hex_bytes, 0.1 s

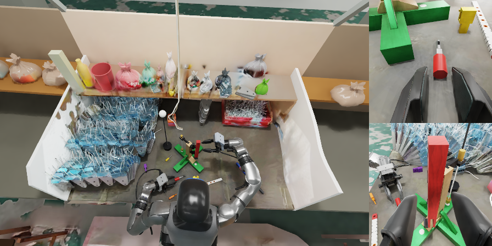R 104 902 460, -97 25 3, 3 -2 100, 37. L -55 1102 345, 85 35 40, 43 0 -90, 28. Camera 1120, 0 83 56, 100 -1 0

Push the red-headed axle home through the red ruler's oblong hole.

8008008008008008008B97FB80580B800800800FFF
